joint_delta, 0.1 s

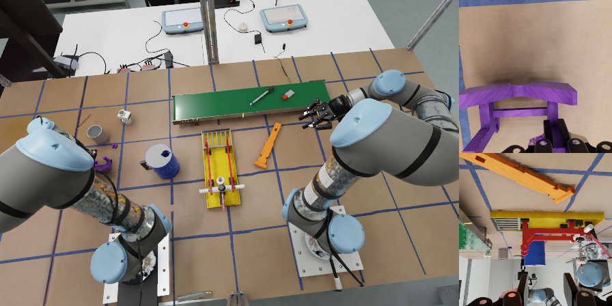R joints 49 -78 105 -61 -52 23, 434 -348 216, -12 90 -43, -99 -13 1, 38. L joints -49 -103 -122 -42 90 222, 448 595 51, 0 1 -100, 0 100 1, 11. Camera -36 -11 1019, 42 -3 -91, -11 -99 -2

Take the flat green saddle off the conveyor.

R500500500500500500499 L500494499506500501489
